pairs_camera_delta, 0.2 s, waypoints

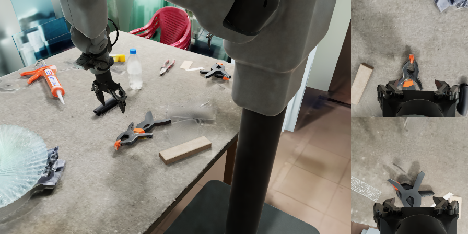R 206 -312 1518, -5 75 66, -95 -23 19, 89. L -213 -31 1099, 10 72 69, -84 -31 44, 89. Camera 772, 0 -82 -58

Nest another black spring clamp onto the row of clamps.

R: position x=+5 y=+1 z=+10 rotation rx=+2.8 ry=-2.4 rz=-9.5 | L: position x=+0 y=+0 z=+0 rotation rx=+0.2 ry=-0.1 rz=+0.3 grip=+1
